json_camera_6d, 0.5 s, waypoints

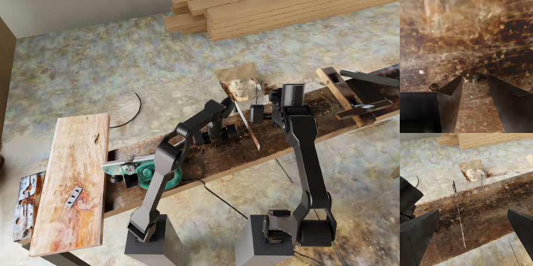R 256 -79 848, 1 -27 96, 100 -1 -1, 86. L 67 45 1075, 5 53 85, 98 -19 7, 32. Camera 947, -3 -55 -83
{"right": {"position": [0.256, -0.079, 0.848], "rotation": [-0.015, -0.964, -0.265, 1.000, -0.012, -0.011], "gripper": 0.086}, "left": {"position": [0.067, 0.045, 1.075], "rotation": [-0.196, -0.826, 0.528, 0.979, -0.191, 0.066], "gripper": 0.032}}

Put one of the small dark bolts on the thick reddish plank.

{"right": {"position": [0.256, -0.079, 0.848], "rotation": [-0.014, -0.964, -0.267, 1.000, -0.011, -0.012], "gripper": 0.086}, "left": {"position": [0.067, 0.052, 1.086], "rotation": [-0.199, -0.824, 0.531, 0.979, -0.195, 0.063], "gripper": 0.032}}
